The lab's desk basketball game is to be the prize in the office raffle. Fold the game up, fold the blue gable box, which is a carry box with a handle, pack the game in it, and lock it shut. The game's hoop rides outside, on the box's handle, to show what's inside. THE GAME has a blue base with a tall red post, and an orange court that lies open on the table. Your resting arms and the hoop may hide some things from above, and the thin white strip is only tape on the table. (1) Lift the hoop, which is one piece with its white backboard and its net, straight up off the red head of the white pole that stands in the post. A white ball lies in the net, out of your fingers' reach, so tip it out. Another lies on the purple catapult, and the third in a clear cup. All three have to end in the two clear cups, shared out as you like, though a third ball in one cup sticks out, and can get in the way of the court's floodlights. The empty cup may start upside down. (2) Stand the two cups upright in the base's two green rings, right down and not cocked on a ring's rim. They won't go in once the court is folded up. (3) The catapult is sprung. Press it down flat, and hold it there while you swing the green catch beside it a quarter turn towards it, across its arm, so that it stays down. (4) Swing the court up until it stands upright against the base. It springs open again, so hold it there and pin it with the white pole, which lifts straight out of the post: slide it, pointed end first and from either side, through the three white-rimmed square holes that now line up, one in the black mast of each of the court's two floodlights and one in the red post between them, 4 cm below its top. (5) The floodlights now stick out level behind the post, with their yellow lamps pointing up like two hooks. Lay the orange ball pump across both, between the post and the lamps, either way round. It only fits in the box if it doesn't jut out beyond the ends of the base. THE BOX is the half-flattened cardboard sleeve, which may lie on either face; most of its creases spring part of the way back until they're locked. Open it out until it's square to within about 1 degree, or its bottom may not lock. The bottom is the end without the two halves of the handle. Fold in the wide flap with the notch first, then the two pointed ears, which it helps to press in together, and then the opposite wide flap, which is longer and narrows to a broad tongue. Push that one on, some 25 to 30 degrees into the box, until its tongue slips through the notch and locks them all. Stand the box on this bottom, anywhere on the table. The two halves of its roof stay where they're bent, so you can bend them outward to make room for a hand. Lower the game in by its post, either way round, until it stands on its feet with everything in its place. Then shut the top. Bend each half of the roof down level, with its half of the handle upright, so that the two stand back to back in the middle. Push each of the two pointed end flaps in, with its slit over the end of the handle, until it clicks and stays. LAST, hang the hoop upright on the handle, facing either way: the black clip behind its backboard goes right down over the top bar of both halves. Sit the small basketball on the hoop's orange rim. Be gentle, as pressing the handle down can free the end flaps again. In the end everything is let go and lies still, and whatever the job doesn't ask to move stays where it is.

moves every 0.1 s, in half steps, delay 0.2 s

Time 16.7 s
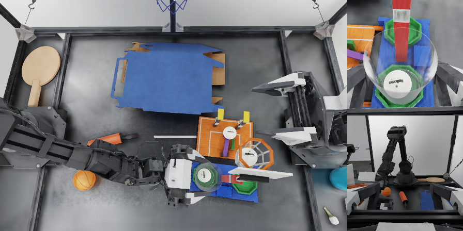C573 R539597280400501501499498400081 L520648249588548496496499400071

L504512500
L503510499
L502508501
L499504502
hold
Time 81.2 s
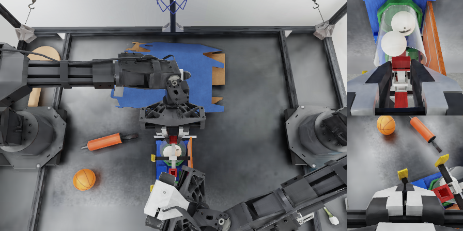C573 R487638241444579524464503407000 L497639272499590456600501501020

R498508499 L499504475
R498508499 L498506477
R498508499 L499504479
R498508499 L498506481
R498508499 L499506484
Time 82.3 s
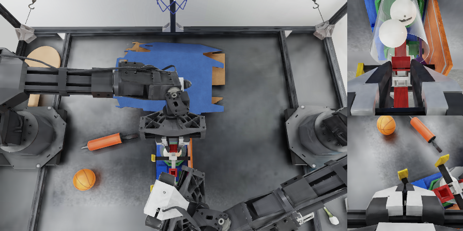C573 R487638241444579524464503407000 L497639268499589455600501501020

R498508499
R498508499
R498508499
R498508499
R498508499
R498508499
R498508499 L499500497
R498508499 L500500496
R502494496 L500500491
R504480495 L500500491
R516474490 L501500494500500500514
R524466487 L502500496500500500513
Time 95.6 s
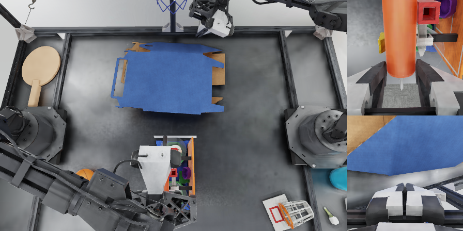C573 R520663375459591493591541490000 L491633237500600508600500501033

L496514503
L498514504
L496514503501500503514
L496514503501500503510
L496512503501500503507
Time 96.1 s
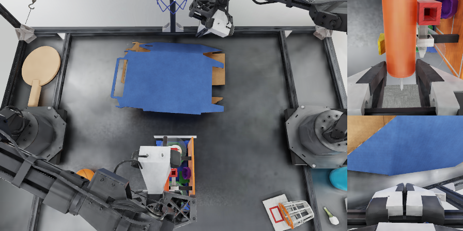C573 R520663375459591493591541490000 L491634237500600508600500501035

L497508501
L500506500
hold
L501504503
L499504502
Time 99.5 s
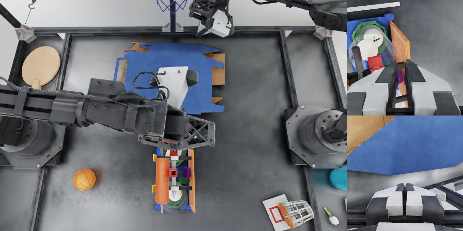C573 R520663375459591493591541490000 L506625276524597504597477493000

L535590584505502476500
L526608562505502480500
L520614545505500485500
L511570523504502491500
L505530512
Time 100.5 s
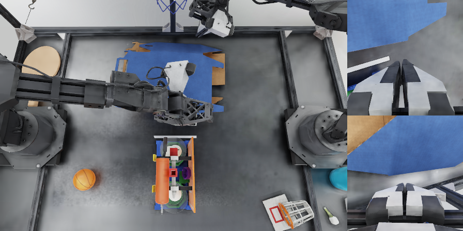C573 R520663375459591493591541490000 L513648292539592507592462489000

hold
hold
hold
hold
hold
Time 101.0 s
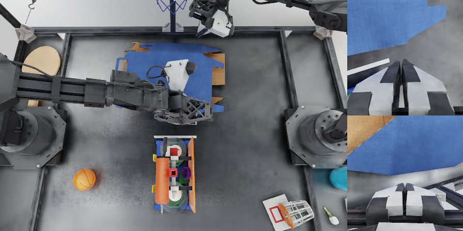C573 R520663375458591494591541490000 L513648292539592507592461489000

R501520498 L501518503
R499538497 L502538505
R501546494498498499500 L501544507
R503550490 L500538509
R503544488495500496500 L499526506
R503538490495500496500 L498522504
R503534490495498496500 L499516502
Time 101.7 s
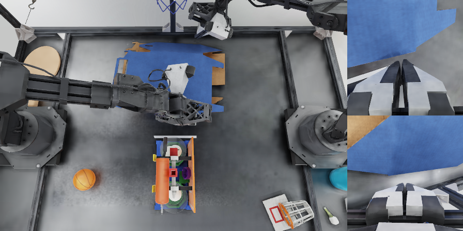C573 R519667376457590495590542491000 L513655293540591508592461489000

R505532489495498496500 L499516502
R504528487 L500510509
R503524484 L500506513
R500522482 L498502513
R498518481494498499500 L496498507
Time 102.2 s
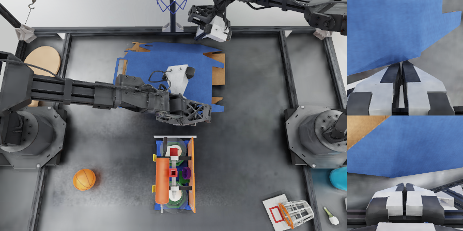C573 R519669375458591495591541491000 L513657294540591508591461489000

R493516479491496500500 L494492504500496500500
R490516480489496499500 L489488504
R486518475487496498500 L489478504504496500500
R480516472487496500500 L487468503505496498500
R473516464484494501500 L487466500505496498500
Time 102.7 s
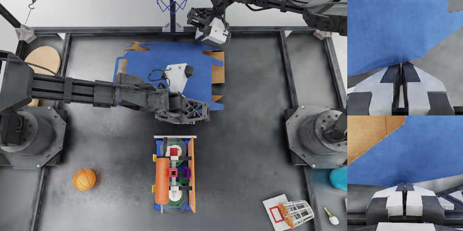C573 R518669373458590491590542491000 L512657295538592509592463490000

R470518456482492500500 L487464500506496496500
R465518449479490501500 L487466500506498496500
R462520441477488502500 L484470501508498497500
R461522434474486503500 L483470503508496497500
R459524429472486502500 L484472505505496498500
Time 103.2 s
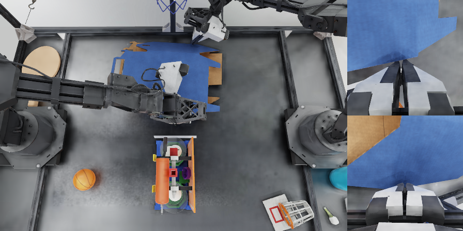C573 R514668370455587481589543488000 L509652295538591514592463490000

R459526424472488502500 L482476509504496500500
R458526426472490502500 L483478507503494499500
R467522439474494503500 L485484504
R474518449476498504500 L486486502
R477518455479498501500 L487486500
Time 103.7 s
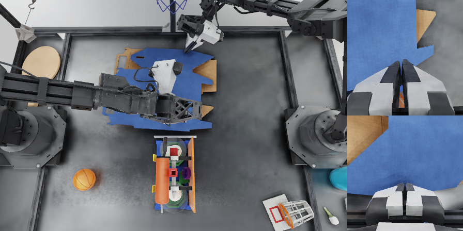C573 R508669360453581465588545486000 L505649296538591517593463491000

R479518456479498501500 L488488501499496497500
R482518460483498498500 L491490500
R485518466486498497500 L496490500
R489518472488498497500 L498490499
R493518479492498498500 L498490499
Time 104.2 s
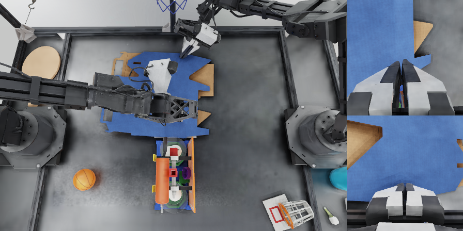C573 R505669355451575456587545480000 L503649296538591518593463492000

R495516482495498497500 L500490500
R495518482495498497500 L500494500
R497518483495496497500
R495516482495498497500
R498516486
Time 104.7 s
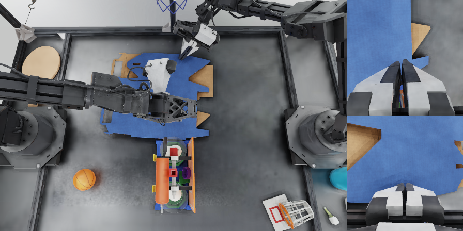C573 R504669354451575455587545480000 L503648296538591518592462492000

R497512487
R498510490
R499508493
R500506496
R500506496
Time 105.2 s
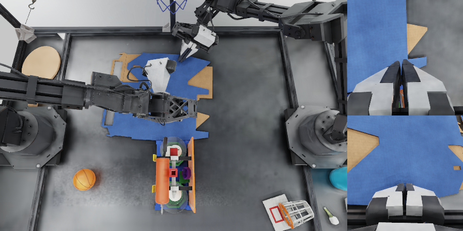C573 R504670353451574454587545479000 L503648296538591518592462492000

R500506496
R500508496
R500506496
R500508496
R500508496
R501508494
R501508494
R500508496
R501508494
R501506494
R501496498
R503488499
R504482506504498497500
R504476520508500497500
R514470545517504497500
R518462562526508497500
R524452579532510498500
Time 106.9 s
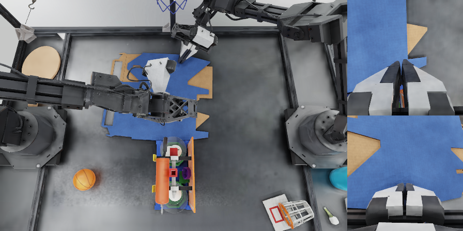C573 R504670352455577454589541483000 L503648296538591518592462492000

R527444587537510498500
R522450569526508502500
R515454552516508503500
R513462542509508504500
R510464538506508505500
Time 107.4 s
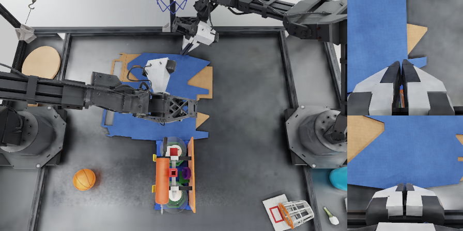C573 R506667359459585467591540488000 L503648296538591518592462492000

R509464536506508505500
R510464534506508505500
R510472529505506504500
R506482519503504504500
R501492507
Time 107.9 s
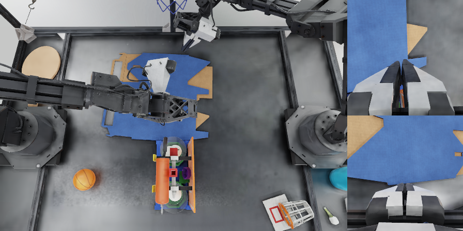C573 R507664363456585470590542487000 L503648296538591518592462492000

hold
R497500496
R497500496
R497500496
R497500496
hold
R497502496
hold
R508484488504506497500 L541510493507522512514
R518466478505512494500 L583518490514544522510
R519474474512524486500 L592524485515554528514
R518494473515534478500 L577526480514552527507
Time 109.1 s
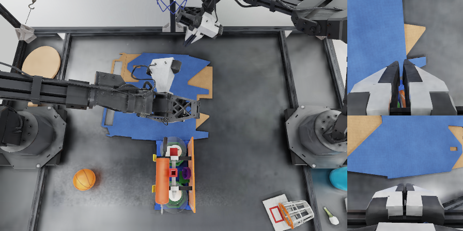C573 R509659363455586475589542483000 L509649296535592518593469480010

R517512470520548477500 L562526477512556526510
R519516467526556479500 L556526476509560527507
R520514468529556490500 L547524476506560525510
R522514469530552497500 L541522476504560524507
R524518469527548509500 L531518477503556521513
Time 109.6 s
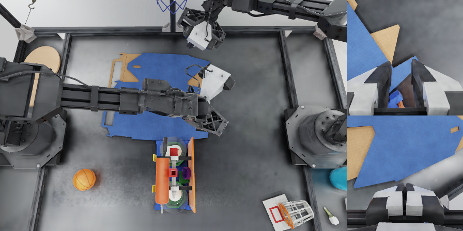C573 R511657357463593505582535455000 L522654292522597514577491437025

R524518469523546516500 L524516478502552519510
R523518467516540526500 L514518471498562521506
R524518465510536534500 L509522469495576524500
R524518465499532542500 L493520468492574521500
R520520463491528547500 L481518471491566518500
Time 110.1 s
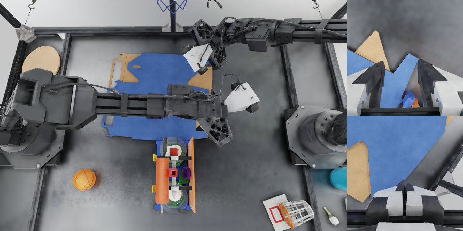C573 R515657350456583535551555434000 L526660288508599507537504407037

R521522466484526546500 L478514476493546510500
R519522476480516532500 L490506484496522505500
R519522474470512534500 L489508486496514503500
R526524470456510539500 L494514490497510501500
R531528464445510544500 L495522491497508501500
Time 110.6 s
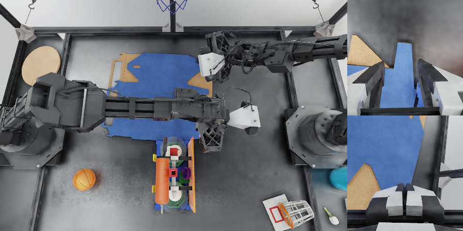C573 R516657344438569538516559420000 L522664285501600502505502400037

R530528461441506538500 L500514491
R525528459439506534500 L502506492
R522532464444502524500 L499504493
R522538469450500516500 L501504494
R520542477465500507500 L501504494
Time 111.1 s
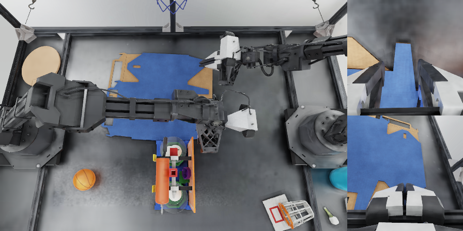C573 R519655339419556519492522403000 L522666284500600502502502400037

R517546479474500503500 L501504494
R513568482480500499500 L501502494
R513588486484500497500 L500500496
R514574489489500495500
R515550492491500496500
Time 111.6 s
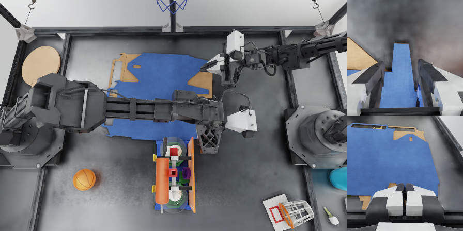C573 R520661337416553511491506401000 L522667284500600501502501400037

R515534492493500496500
R515532492494500495500
R516532490494500495500
R514534489494500495500
R512524493495500496500
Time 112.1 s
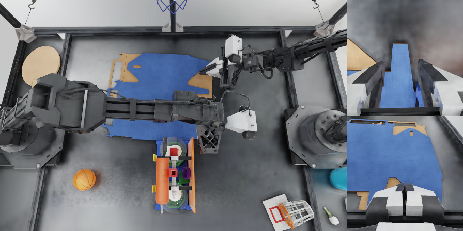C573 R521663337416553511491505401000 L522667284500600501501501400037

R507514495
R502506496
R502504496
R502502496
hold
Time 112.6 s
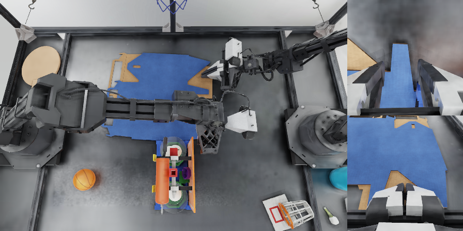C573 R522666336417555510491503400000 L522667284500600501501501400037

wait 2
L500508500
L500518500
L497522501
L496524500
L496522500
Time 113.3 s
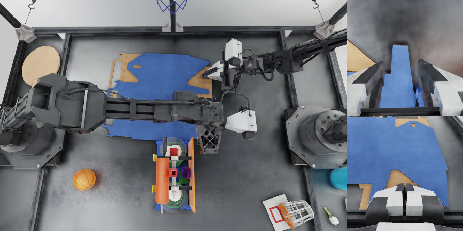C573 R522666335417555509491503400000 L522668284501600501502501400037

L497520501501498503500
L497516501
L497512501
L500506500
hold
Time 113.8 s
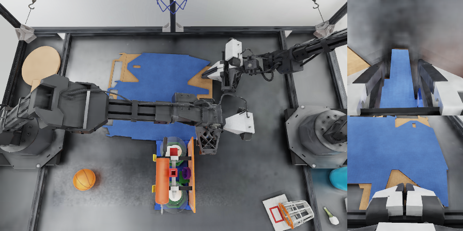C573 R522666335417555509491503400000 L521671284500600501502501400037

L500504500500500500477
L498504499500498500477
L499504502500498500487
L499504502500498500492
L499504502500500500492
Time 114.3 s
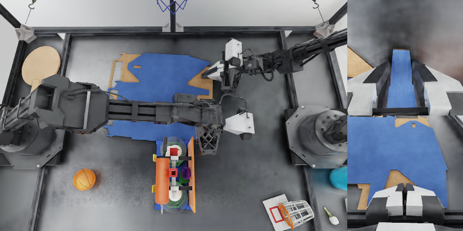C573 R522666335417555509491503400000 L522671283500600501502501400023

L500502500500500500492
L499504502
L499504502
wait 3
R500504509499500502500 L499500502
R499506515500500504500 L498498504
R500514513 L499498511
R497518510 L497498514
R496520505 L500498513
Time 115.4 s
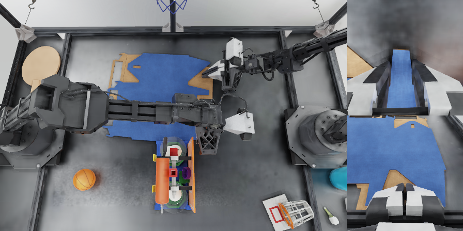C573 R523667337416554510491503400000 L522671283500600501502501400023

R496520505 L498498513
R494518504 L498498513
R496518505 L498498513
R496512503 L498494513
R499512502 L498490513
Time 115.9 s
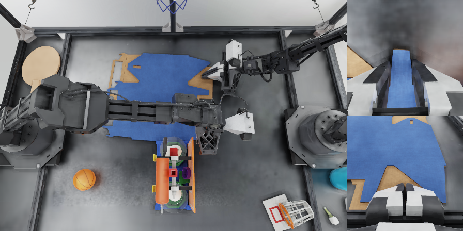C573 R522670337416553510491503400000 L522671283500600501502501400023

R500512500 L500484513
R500512500 L499476515
R499512502 L501468516
R500512500 L505458516
R501510498 L508450515
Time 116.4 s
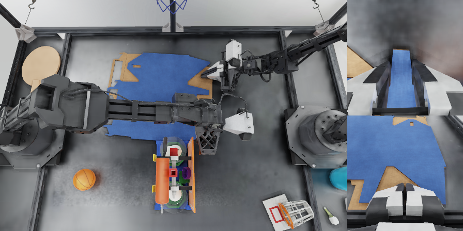C573 R522670338415552510491503401000 L520671284498600501501501400023

R504512497 L510444516
R504512497 L511440519501498494490
R504512497 L512436521501498494490
R504510497 L512430526502498492490
R504512495 L511430528502498492490
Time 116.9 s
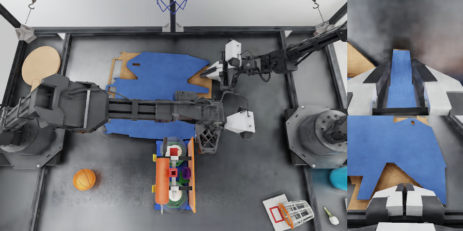C573 R522670338415552510491504401000 L520668284496600501501501400023

R504512495 L511440528502498492490
R504510497 L513448524502498492490
R504512495 L513454524502498492490
R504512495 L512456521500498491490
R502510496 L512460521501498489490
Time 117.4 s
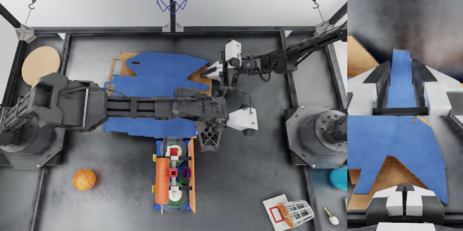C573 R522670338415552510491504401000 L520664285495600501501501400023

R502510496 L512460521500498491490
R504512495 L510468520502498492490
R503510495 L506480514
R503510495 L505488509
R503510495 L502496505
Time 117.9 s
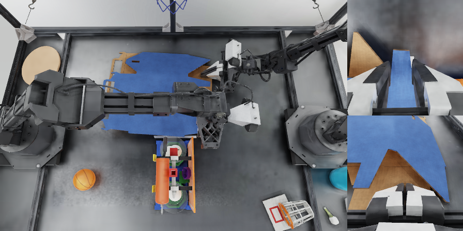C573 R522670338415552510490504401000 L521659287499600501502501400023

R503510495 L502498505
R503508495
R501508494
R502510492
R502510492
R502510492
R502510492 L499492506
R502510492 L499482511
R502508492 L500466522
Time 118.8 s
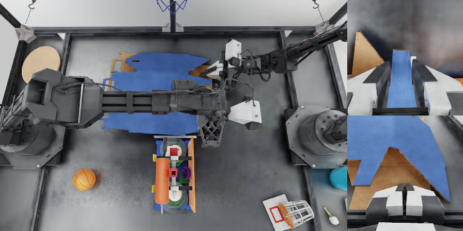C573 R522670338415552511490504401000 L522658287500600501502501400023

R502510492 L502458528
R502510492 L500456536
R502510492 L500460536
R502510492 L498468535
R502510492 L500474531
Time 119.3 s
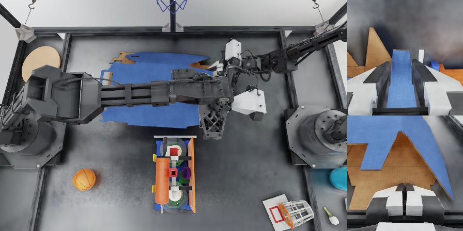C573 R522670338415552511490504401000 L522649293501600501501501400023

R502500492 L499490515
R502494492 L500506496
R502494483 L499520470496502507490
R501492476 L498524459496502507490
R499492462 L497526443496502507490
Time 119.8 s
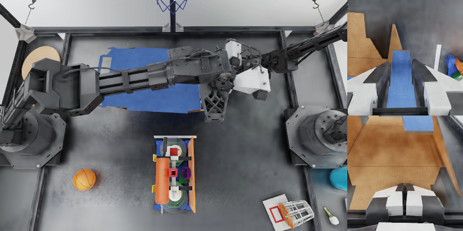C573 R522670338416553511490504401000 L522642301503600503503503400023

R496492449 L498526428496502507490
R494492444 L498524417495504506490
R494492444 L498520412495504506490
R497496456 L497516420495504506490
R497498465 L494516430495504506490
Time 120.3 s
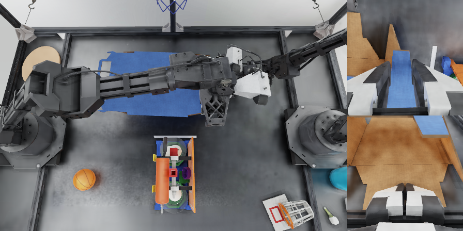C573 R522670331417554511490504401000 L523644297502600504504503400023

R496504476 L494512444495504506490
R497512479 L493512450495504506490
R498512481 L496504462496504505490
R500510482 L496500471496504505490
R501510480 L500492487496504505490
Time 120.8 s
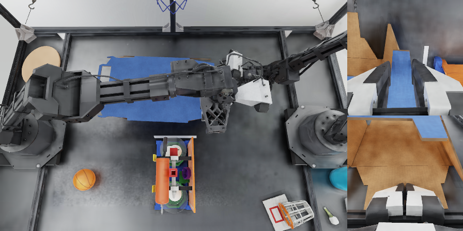C573 R522670329415552512489504401000 L523644295501600504504504400023

R501510480 L501488503496504505490
R503510481 L502496514496504505490
R502510479497496496500 L501504521496504505504
R503510481497496496500 L501512516495504506500
R503510481 L502516514495504506500
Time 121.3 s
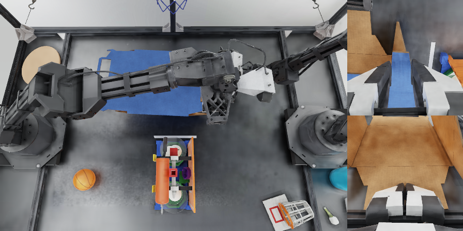C573 R522670329415552512489504401000 L523638302502600504503504400022

R501510480 L501520507495504506500
R503510481 L502522501496504505500
R501510480 L502526487495504506500
R501510480 L502528479495504506500
R503510481 L502528474495504506500
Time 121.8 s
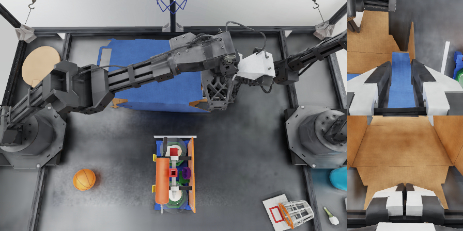C573 R522670329415552512489504401000 L523637308502600504503504400022

R502508483 L501528476495504506500
R502508483 L502526474495504506500
R501510480 L502528474495504506500
R503510481 L499526475495502506500
R502508483 L500518478
